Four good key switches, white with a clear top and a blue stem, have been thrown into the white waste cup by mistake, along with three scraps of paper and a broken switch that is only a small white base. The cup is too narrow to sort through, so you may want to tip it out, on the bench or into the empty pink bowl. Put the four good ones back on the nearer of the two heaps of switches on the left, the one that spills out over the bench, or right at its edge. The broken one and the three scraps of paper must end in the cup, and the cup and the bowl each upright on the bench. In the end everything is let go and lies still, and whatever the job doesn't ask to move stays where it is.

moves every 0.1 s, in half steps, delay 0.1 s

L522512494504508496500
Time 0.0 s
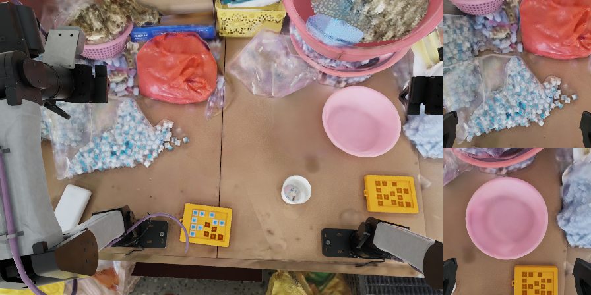C571 R600639325501589545600500498090 L425636331499588548600503496090

L543522490507516493500
L585540479513530487500
L620542474522542480500
L642548470528552474500
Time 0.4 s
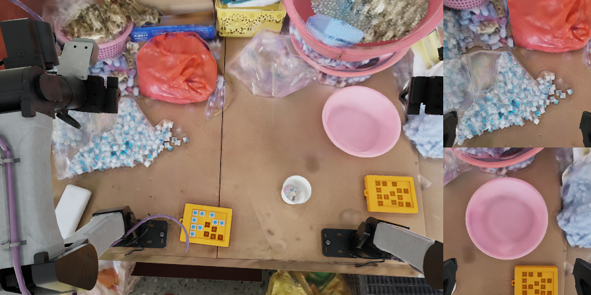C571 R600639325501589545600500498090 L435645327508587548599500484090

L648550473532554469500
L652550475533554467500
L654548475533556467500
L652544471535554465500
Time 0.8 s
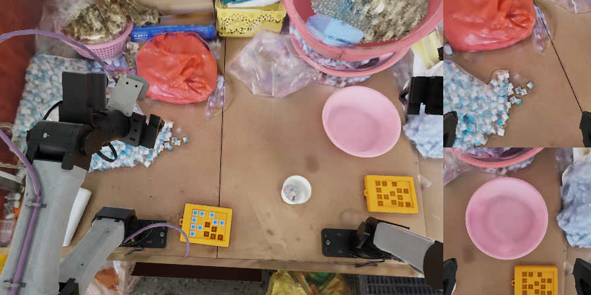C571 R600639325501589545600500498090 L458659319534580550589491454090

L650540471535554463500
L650538465537554461500
L651534463537554459500
L651532459536556457500
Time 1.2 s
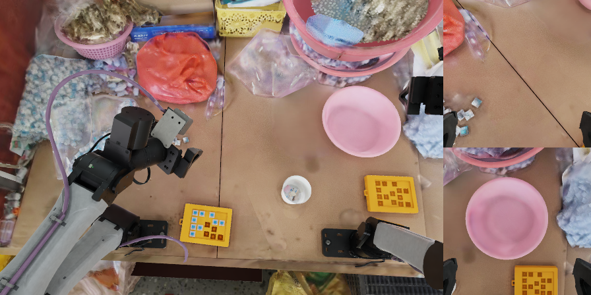C571 R600639325501589545600500498090 L480674310558569543568487428090

L651526457538556455500
L651520455538558451500
L652518449538558449500
L648506447540558446500
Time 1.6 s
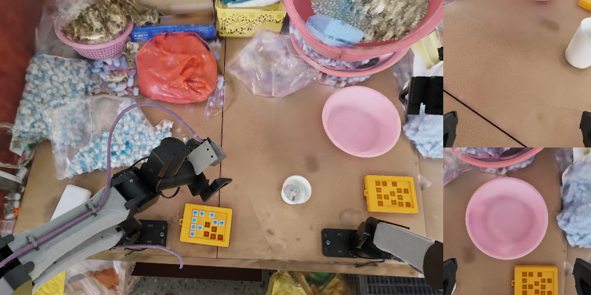C571 R600639325501589545600500498090 L500691299577559526541486410090

L650490443543558440500
L636470450543552438500
L621462454541548440500
L589450466536536447500
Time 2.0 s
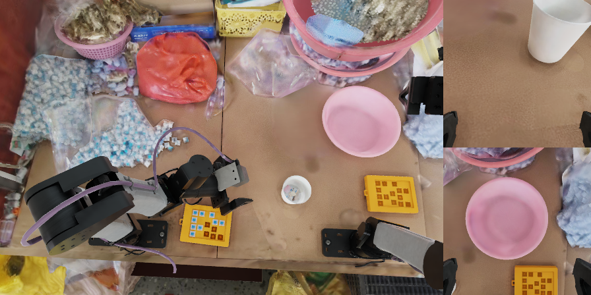C571 R600639325501589545600500498090 L515703290587549510517489402090

L569428484530524453500
L550418498525514460500
L534438497518510472500
L520466494511508483500
